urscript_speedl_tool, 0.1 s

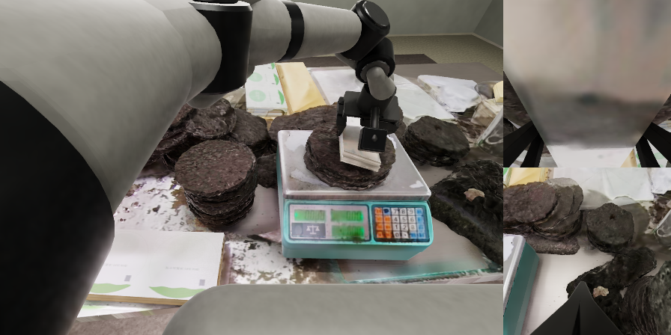R 605 197 411, -7 67 74, 100 0 9, 0. L 243 353 454, 6 97 25, -98 0 22, 71. Base. Camera 628, 0 72 70, 100 0 0

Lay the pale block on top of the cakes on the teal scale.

speedl(in_tool([0.000, 0.000, 0.000, 0.00, 0.00, 0.00]), a=5) # right
rq_move(255) # right
speedl(in_tool([0.001, -0.003, 0.004, 0.00, 0.00, 0.00]), a=5) # left
rq_move(119) # left
set_base([0.000, 0.000, 0.00])
